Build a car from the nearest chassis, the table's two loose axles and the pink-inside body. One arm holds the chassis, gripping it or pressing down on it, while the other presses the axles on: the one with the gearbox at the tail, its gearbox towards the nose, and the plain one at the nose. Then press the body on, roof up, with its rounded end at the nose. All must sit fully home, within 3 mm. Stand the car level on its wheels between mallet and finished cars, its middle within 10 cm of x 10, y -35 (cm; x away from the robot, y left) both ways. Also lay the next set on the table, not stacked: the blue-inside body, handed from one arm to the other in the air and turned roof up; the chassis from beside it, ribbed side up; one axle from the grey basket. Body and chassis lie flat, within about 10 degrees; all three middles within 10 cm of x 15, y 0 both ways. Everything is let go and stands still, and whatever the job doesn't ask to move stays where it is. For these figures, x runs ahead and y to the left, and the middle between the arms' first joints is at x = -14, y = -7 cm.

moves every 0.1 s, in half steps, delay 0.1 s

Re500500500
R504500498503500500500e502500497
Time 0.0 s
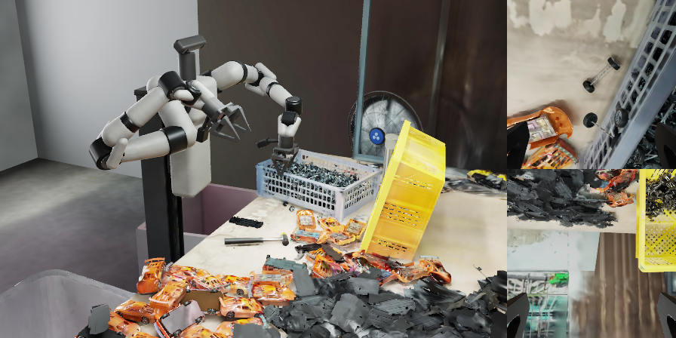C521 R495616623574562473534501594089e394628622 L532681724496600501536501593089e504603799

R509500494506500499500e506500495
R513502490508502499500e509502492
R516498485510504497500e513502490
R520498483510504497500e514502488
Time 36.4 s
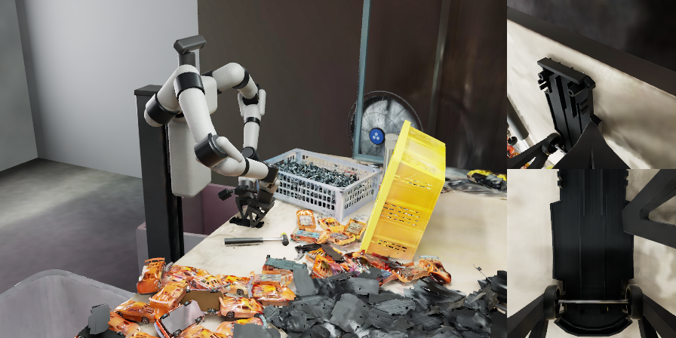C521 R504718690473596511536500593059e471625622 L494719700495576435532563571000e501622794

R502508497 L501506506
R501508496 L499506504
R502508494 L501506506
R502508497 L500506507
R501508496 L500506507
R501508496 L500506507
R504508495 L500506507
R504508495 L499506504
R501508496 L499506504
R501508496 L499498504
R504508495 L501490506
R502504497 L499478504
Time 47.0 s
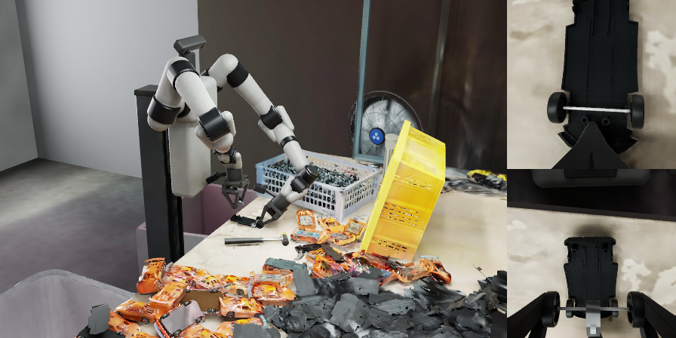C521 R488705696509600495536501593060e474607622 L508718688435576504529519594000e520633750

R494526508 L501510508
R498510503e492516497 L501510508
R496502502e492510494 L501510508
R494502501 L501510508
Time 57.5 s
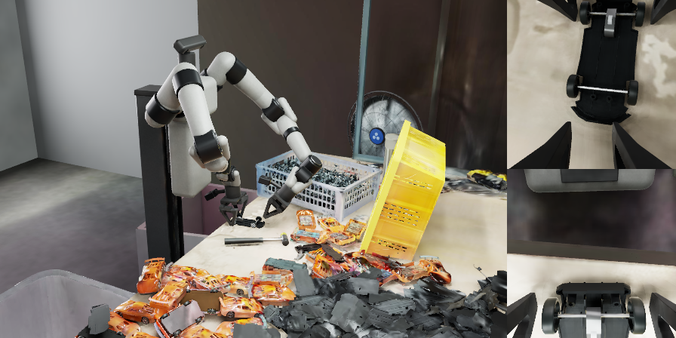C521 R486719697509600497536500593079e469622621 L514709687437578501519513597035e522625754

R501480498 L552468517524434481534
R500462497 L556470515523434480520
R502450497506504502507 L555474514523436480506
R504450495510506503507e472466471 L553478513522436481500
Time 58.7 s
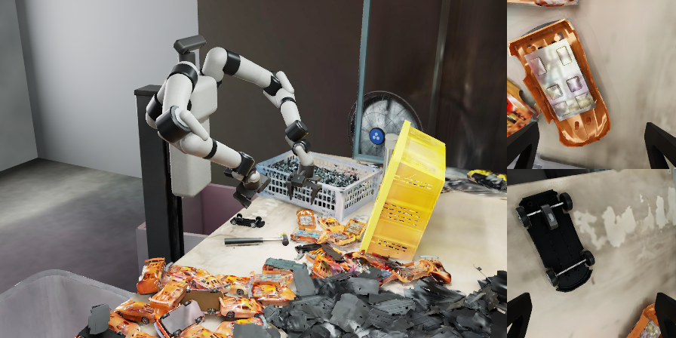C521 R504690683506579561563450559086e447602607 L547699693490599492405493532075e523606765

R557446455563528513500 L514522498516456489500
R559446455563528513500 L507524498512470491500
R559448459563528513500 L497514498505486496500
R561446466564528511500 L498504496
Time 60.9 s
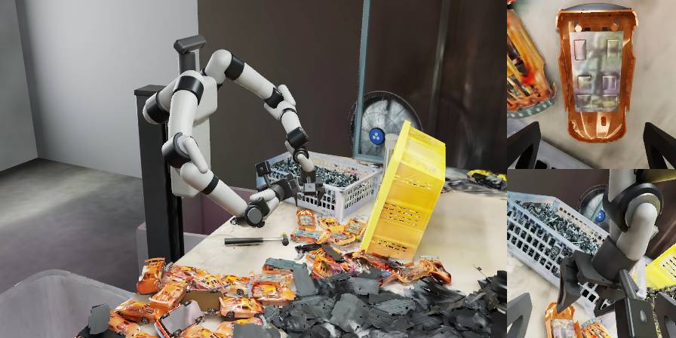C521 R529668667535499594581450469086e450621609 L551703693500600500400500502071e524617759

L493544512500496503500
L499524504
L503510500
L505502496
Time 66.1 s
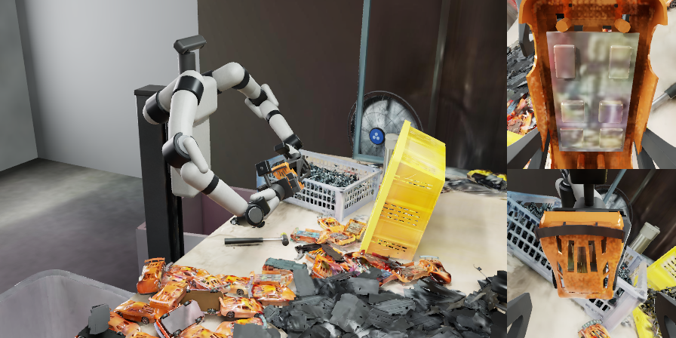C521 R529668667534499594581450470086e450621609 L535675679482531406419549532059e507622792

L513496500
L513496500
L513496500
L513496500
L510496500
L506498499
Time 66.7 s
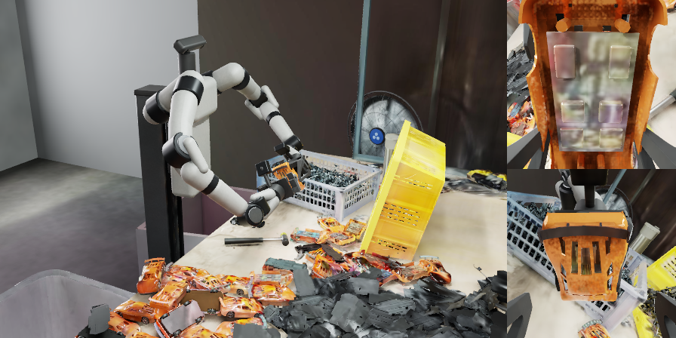C521 R529668667534499594581450470086e450621609 L536675678483529406419550530059e507623792

L504500501
L504500501
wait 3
R504502521
R510502540500500497500
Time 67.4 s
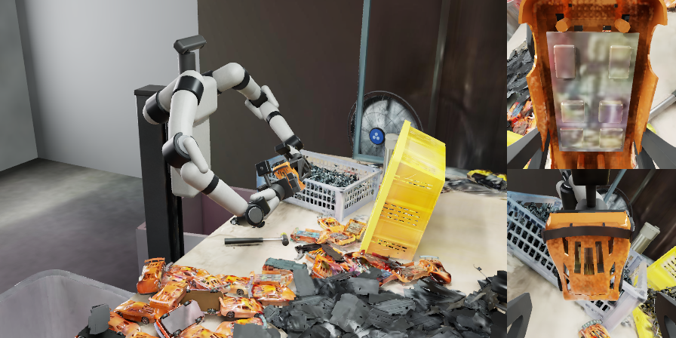C521 R529668667534500594581450471086e451622609 L536675678483529406419550530059e507623792

R512496547
R512496544
R511500536
R512498534
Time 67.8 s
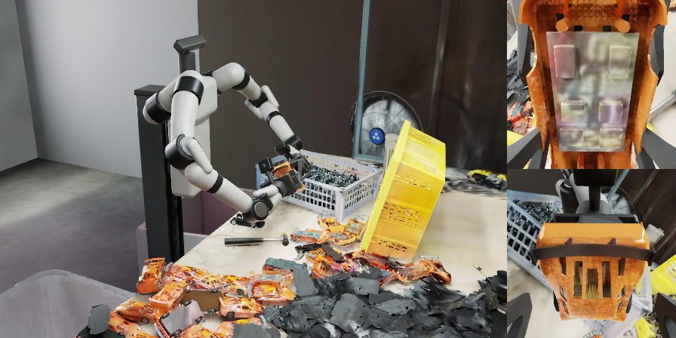C521 R532668675534500594581448472086e452623610 L536675678483529406419550530059e507623792

R506498522
R500498510
R499500502503500500460
R499502502502502501460
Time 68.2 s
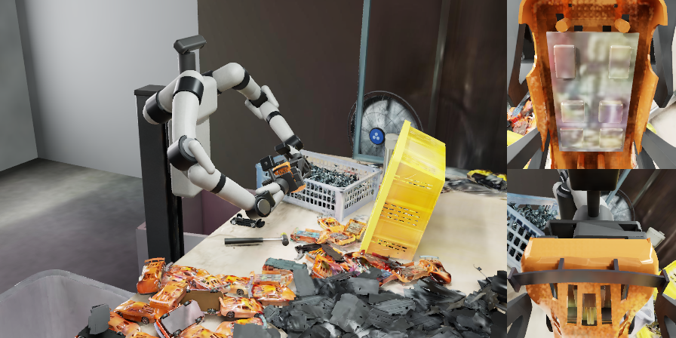C521 R533667679533500594580448471079e453624611 L536675678483529406419550530059e507623792

R497502500502502501474
R500500497502502501488
R500500500503500500488
R500500500501500498488
hold
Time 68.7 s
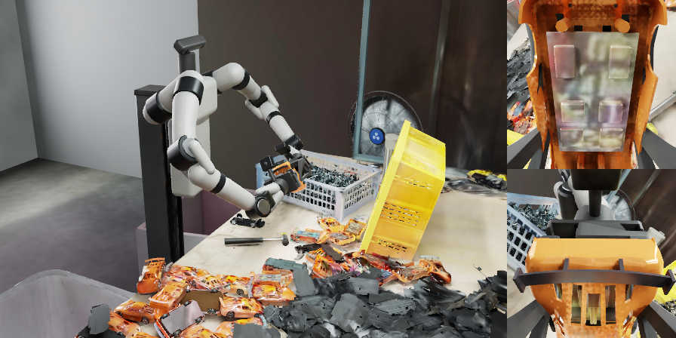C521 R533668679533500594580448471059e453624611 L537675678483529406419551530059e507623792

hold
hold
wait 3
L498500499500500500527
L500500500500500500527
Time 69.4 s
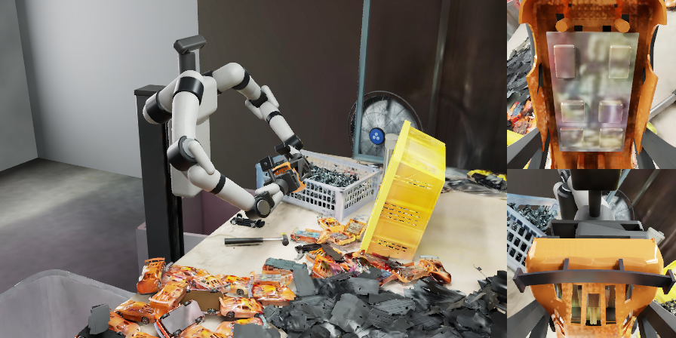C521 R533668679534499594580448471059e453624611 L537675678483530406419551530062e507623792

L500498500500500500521
hold
hold
hold
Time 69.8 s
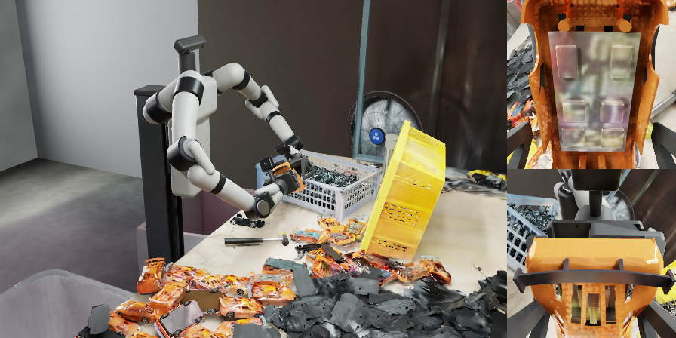C521 R533668679534499594580448471059e453624611 L537675678483530406419551530085e506622792

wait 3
L503494522
L508488546
R496504492496500499490 L513484565504504498491
R494506485491498498490 L519482572506506495491
R482512491472492494490 L526482555520522477494
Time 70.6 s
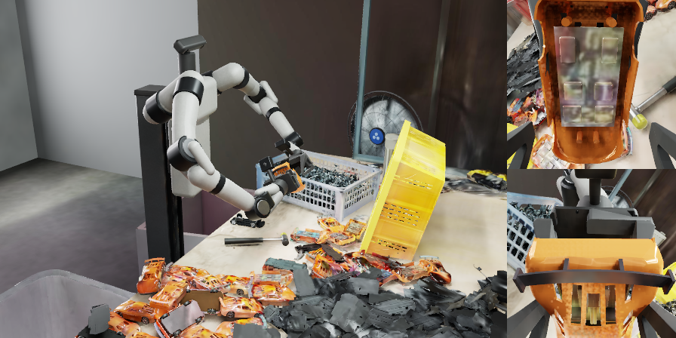C521 R532669679533500594580447472059e453623611 L537673686481530406420550532079e506617794

R471518498454486491490 L533492543535536464500
R459520511441482485490 L537488531538544456500
R448528519434480485490 L536488522537546458500
R443532519434478485490 L531492519539546459500
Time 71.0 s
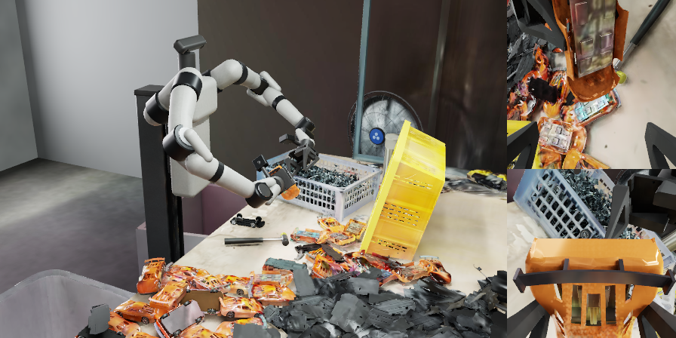C521 R525674680524531592577436501059e451614608 L542672696470556423443555561076e508610794

R444532518432480484490 L534490518540546457500
R443536522432480484490 L537488518538546456500
R439536524432478484490 L537488518538546456500
R443538522432478484490 L534492515539546459500
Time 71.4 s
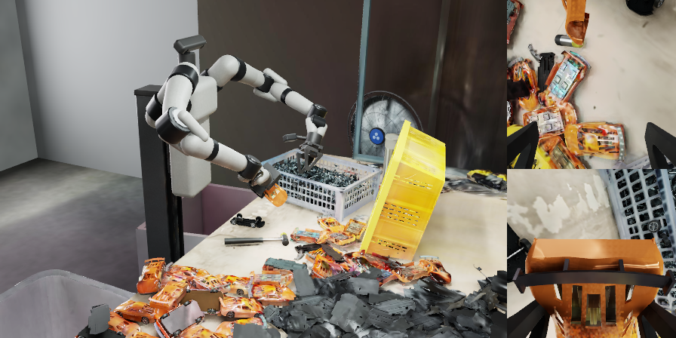C521 R514682685518569570566439543059e447602607 L548672700470583453483544588076e513607789

R445538523431478485490 L535490514539546459500
R445540526432478487490e524508511 L535490514537544458500
R446538535436476485490e548526519 L530490513537544458500e521494466
R447544533436478485490 L520496510531536469500e517494470
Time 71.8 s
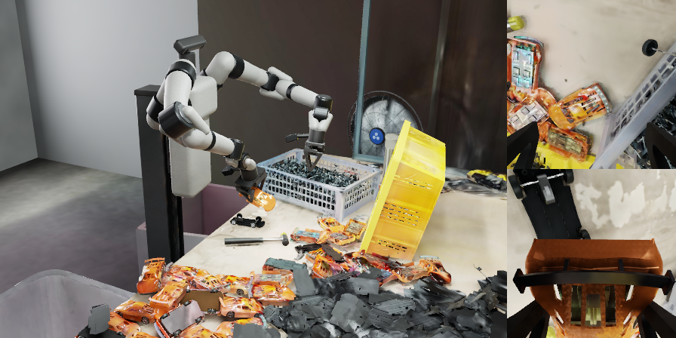C521 R503692688520593530551464578059e451600609 L555671705487598485521517596076e518605782

R447546533435478486490 L509498502524530478500
R470538530450480487490 L506498502512516487500
R480540523463484492490 L506498502504504495500
R492544507481494496490 Le501482496
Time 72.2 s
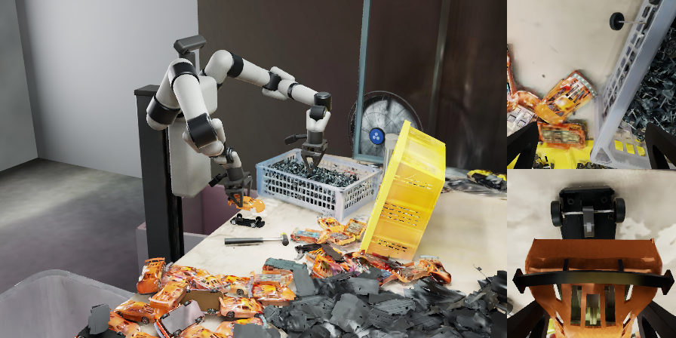C521 R495701693528596494537495593059e466610617 L557671705499600499538501593076e520604778

R490546507 Le502478494
R494528501e492530501 L505496504
R493512500e490518497 L508496503
R492502501 L504498501
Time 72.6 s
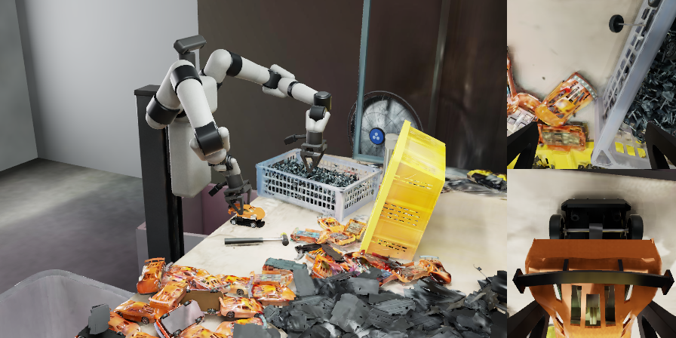C521 R494708693529595489535500594059e470616620 L557671705499600500538501592076e520602778

R494500501
R494498501
R494498501
R496500502
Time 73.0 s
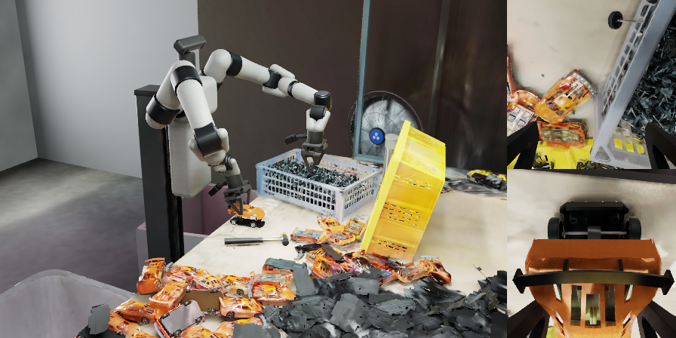C521 R494708694529595490535499593059e469617620 L557670705500600500538500592076e520602778

L499504502
hold
hold
hold
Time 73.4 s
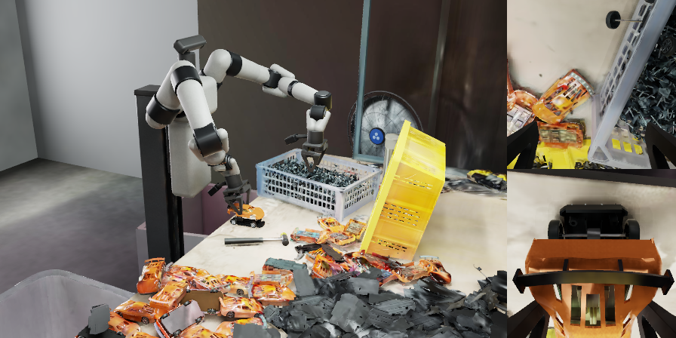C521 R494708694529595490536499593059e469617620 L557671706500600500538500593076e520602778

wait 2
R501510498
R503520500497500500490
R504524498
R503520502
R504514501e487520498
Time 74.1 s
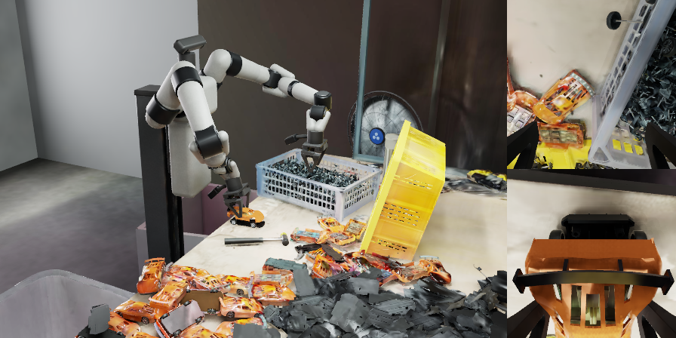C521 R493712693528595488536501593059e469620621 L557671706499600500538500593076e520602778

R504512501e485520496
R500508497
R498506496
R501502496
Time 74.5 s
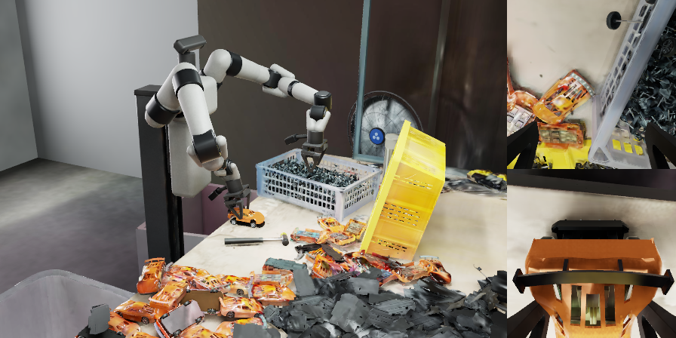C521 R494713694529595489535500594059e468622621 L557671706499600500538500593076e520602778

R501502496
R501502496
R501502496
R501502496
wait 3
R500506500
R500510500
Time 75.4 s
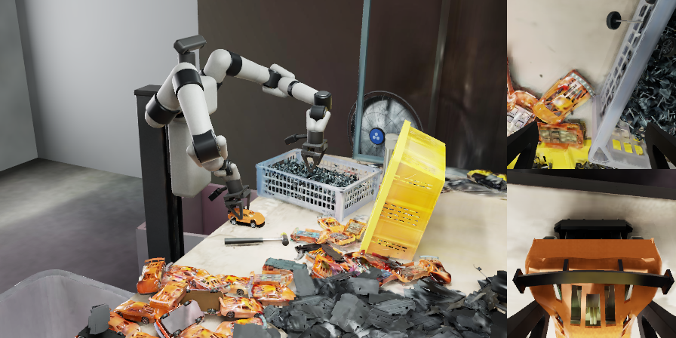C521 R494713694529595489536501593059e468622621 L557671706499600500538500593076e520602778

R499512502
R499512504
R500512507
R498512506e488518499
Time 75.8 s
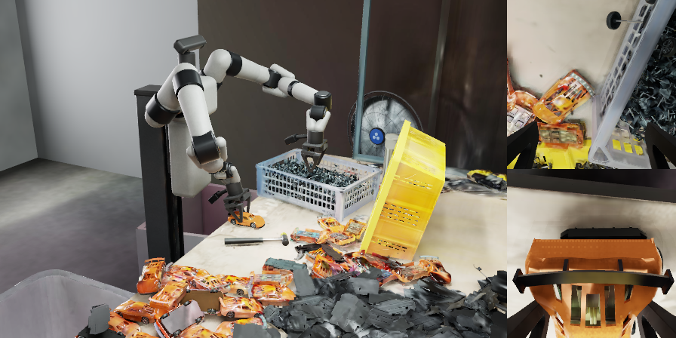C521 R494715693529595487536502593059e467623621 L557671706499600500538500593076e520602778

R495514504e485518496
R492514501
R493510502
R493506502
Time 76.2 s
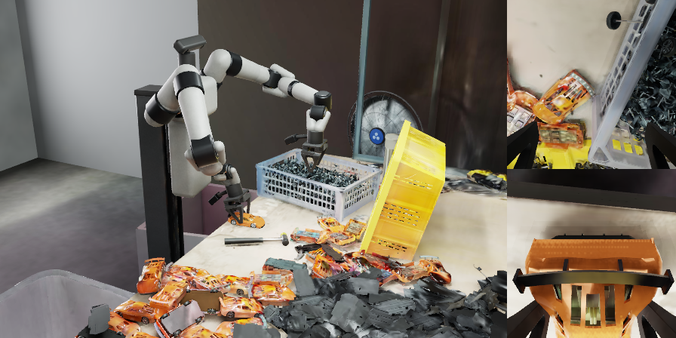C521 R494717694529595488536501593059e466626621 L557671706499600500538500593076e520602777

R494506501
R496506502
R496506502
R494506501
R494506501
R496506502
R494506501
R494506501
R497488500 L494508478
R500470497500502500490 L491514456
R498448479 L482534424
R497436460 L479548409
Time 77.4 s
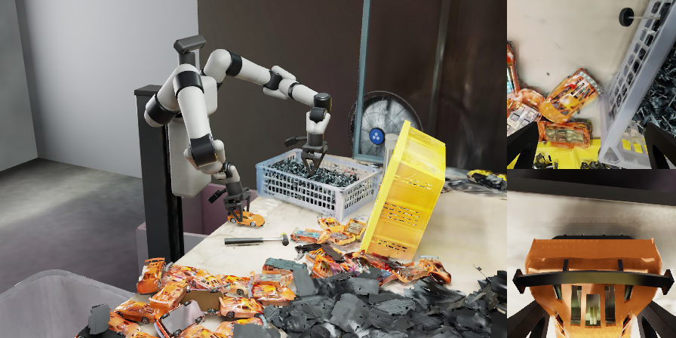C521 R494712693530595489536500593059e463620618 L557673698501600500537500593076e522605772

R488446416 L472562401e521546426
R482454388 L470568400502502501500e519544419
R480468364e388386456 L474564398
R482476364500502500490e383396472 L475560394
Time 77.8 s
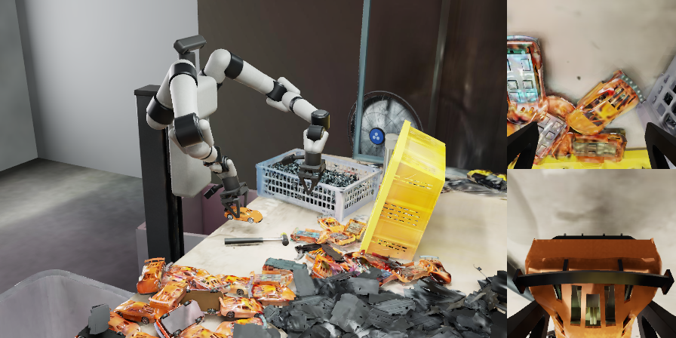C521 R491704676529595488535501594059e454605611 L554684683501600502538498593076e525613760

R481486363 L472570404
R485490364 L472572414
R481504363 L477558438
R477512368500500500490 L483544457
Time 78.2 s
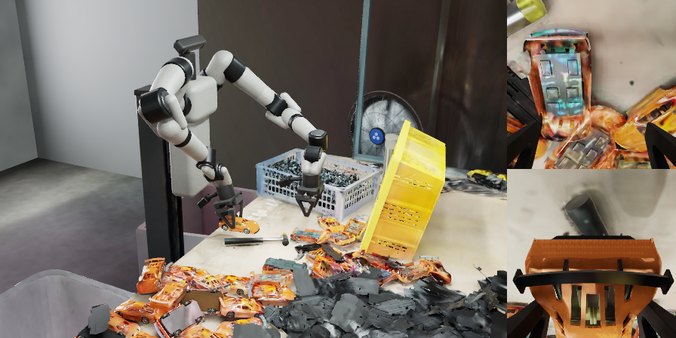C521 R488702649529595488535501594059e435588609 L550698666502600502539497592076e525622745

R480528380 L494522478
R486540389e482510497 L497506490
R495550436e506530489 L500496493
R489560482 L500496493
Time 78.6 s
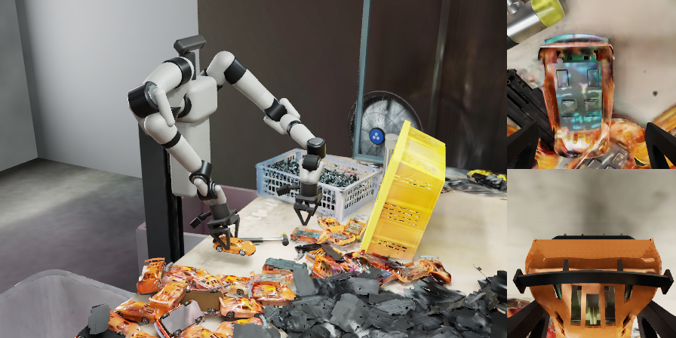C521 R485708624530594486535503594059e429586609 L549703663501600502538498592076e524626741

R487552510506500502490 L500496493
R502534514 L499496494
R507514508 L498498496
R511502506
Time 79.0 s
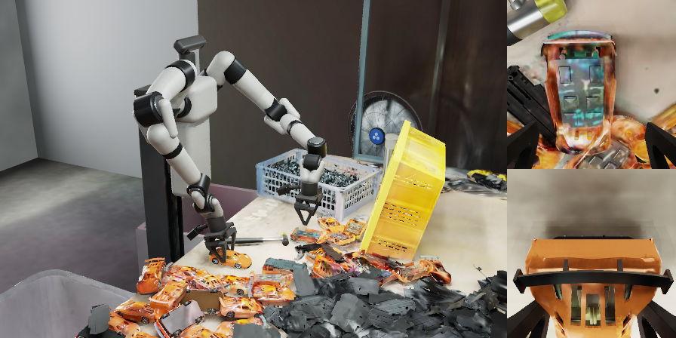C521 R482716623528595487535502593059e432592608 L549702663501600501538498592076e524626741

R505500506
R505500506
R504502508
R505500506
R504500505
R502500504
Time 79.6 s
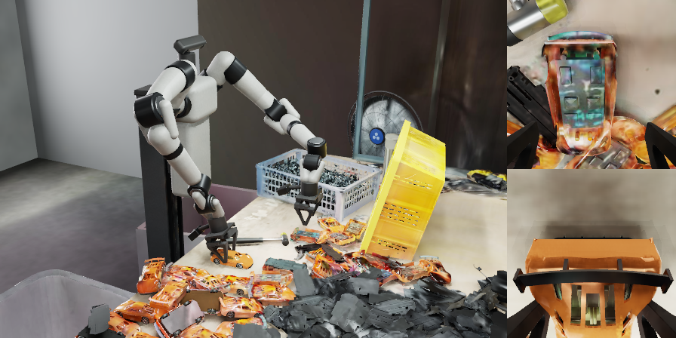C521 R483717623529595488535501594059e432592608 L549702662501600501538499593076e524626741

hold
hold
hold
R499500502500500500521 L496526495
R499500502500500500521 L492550491500498500500
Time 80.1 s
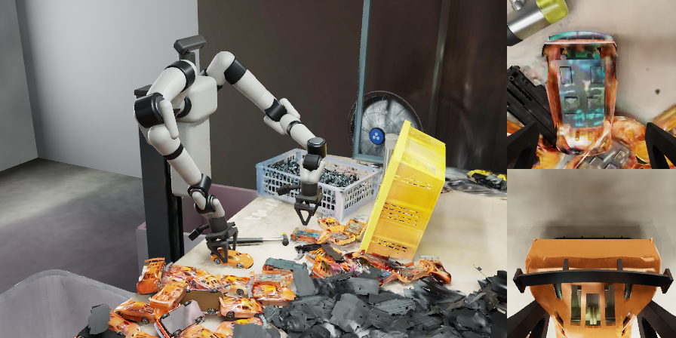C521 R483717624529595488535501594061e432592608 L549703662501600501538499593076e524627740

R500500500500500500515 L486562492
L488558496500496503500
R501478498 L495544496
R501458498 L498538499
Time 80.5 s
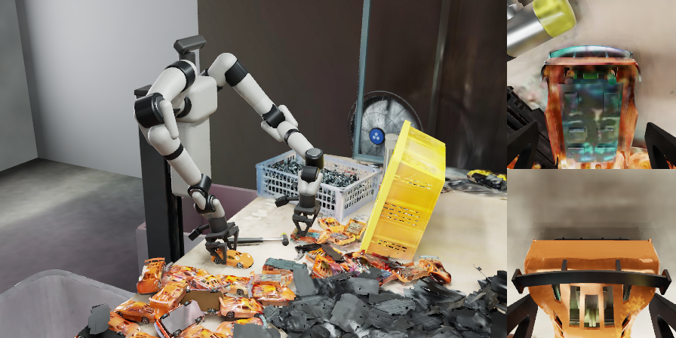C521 R483716624529595488535501594077e432591608 L547713661500600501536499593076e522631737

R503442500506502502509 L501520498
R501442498511504506509 L500508500
R516440509530508513505 L500500500501502498469
R533436520548512516500 L503500502501500498469
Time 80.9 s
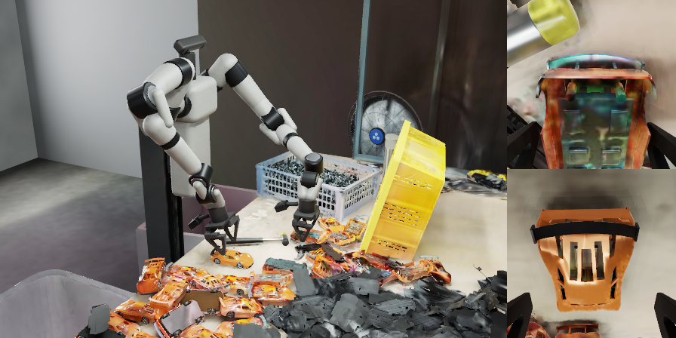C521 R483707626525597496536494593085e428585609 L547717660500600500536500593069e521633735

R546436522556516515500 L503500502501500498482
R540446530561516516500 L503502502501500498486
R539454537564516511500 L503500502501500498486
R535458539566516509500 L503500502501500498486
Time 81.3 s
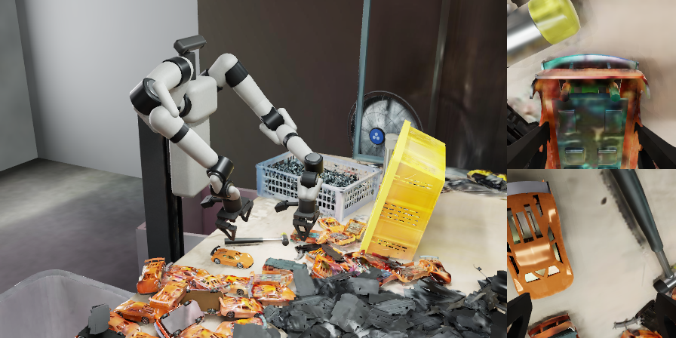C521 R492694631517593534547462580086e431584609 L547717660500600500536500593059e521633735

R532462537567516508500
R537462538568518503500
R537464538566520499500
R533468540567522498500e510570487
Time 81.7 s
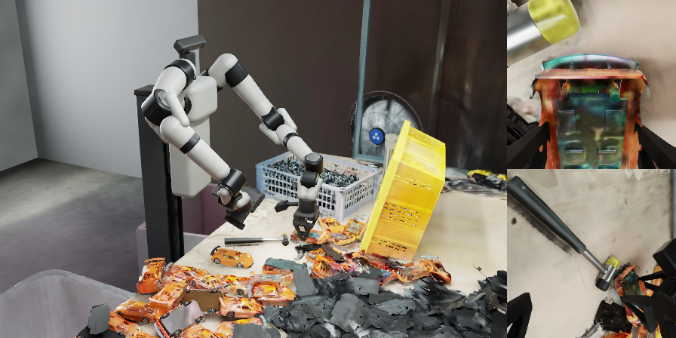C521 R500685638521568570557433548086e438592606 L547717660500600500536500593059e521633735

R535468537565524494500e496578485
R526474535565526494500
R514478538563526493500
R522476537562530487500
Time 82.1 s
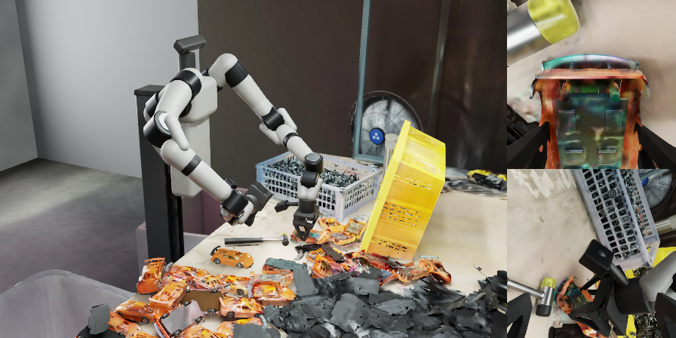C521 R510676645539529588554416504086e438608605 L547717660500600501536499593059e521633735

R514484538561530486500
R505494539558530486500
R501500536543524490500
R500504530532518491500
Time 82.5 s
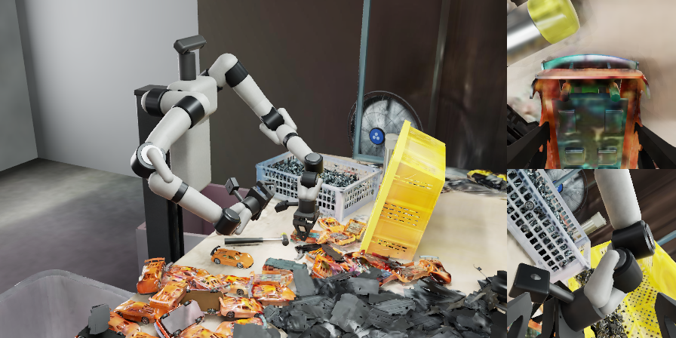C521 R515670650558489581539417461086e427629607 L547717660500600501536499593059e521633735

R502500514516510495500
R503496502507504498500
R502496501
R500496500
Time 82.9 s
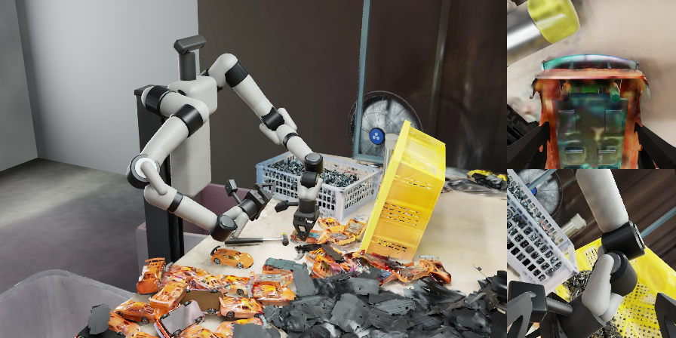C521 R516671653562479575534420450086e422638611 L547717660500600501536499593059e521633735

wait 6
L504488498
L508476496
L507450498
Re483522512 L504424495
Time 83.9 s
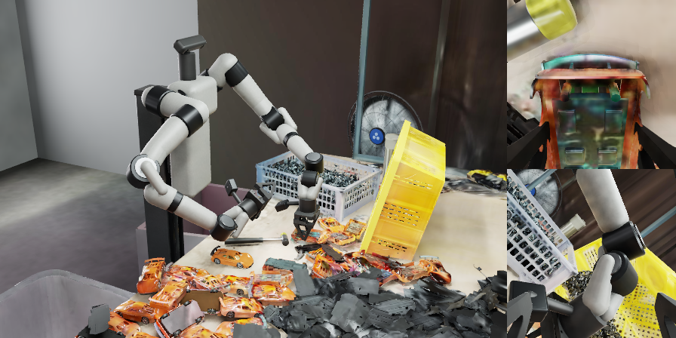C521 R516671653562479575533420450086e422639611 L547715660500600501536499593059e521632736

R511500516e482534521 L500416507485496514490
R517508538 L492420524474490525490
R521508551500500503500 L485418549461482538490
R527500543 L477410560452480547490
